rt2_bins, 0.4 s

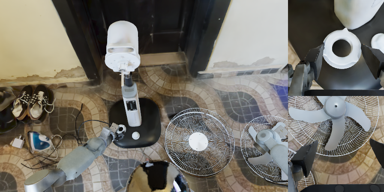R 292 -639 282, 5 -46 -89, -84 -50 21, 78. L 514 167 100, 53 -36 -76, -57 -82 0, 57. Camera 45 19 1564, 43 -1 -91, -7 -100 -2

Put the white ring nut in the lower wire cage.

0 128 128 128 128 128 128 39 113 88 131 128 128 128 212
